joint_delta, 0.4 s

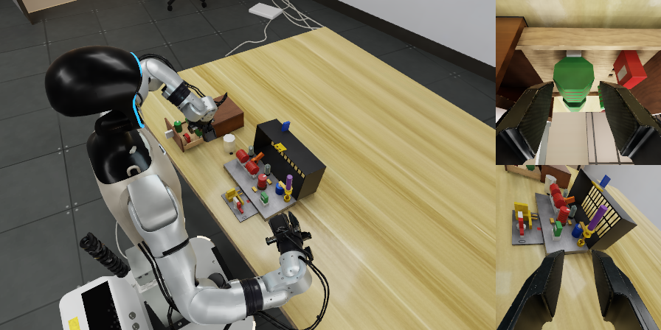R joints -1 -48 -1 16 23 -29 70, 266 -175 120, 44 84 -32, 87 -30 41, 27. L joints -72 63 -107 -9 -2 62 -60, 243 290 49, -3 51 -86, -100 -5 0, 44. Camera -16 -480 790, 33 56 -76, 86 -51 0

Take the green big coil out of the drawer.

R500500500500500500500501 L513496503521499486511456
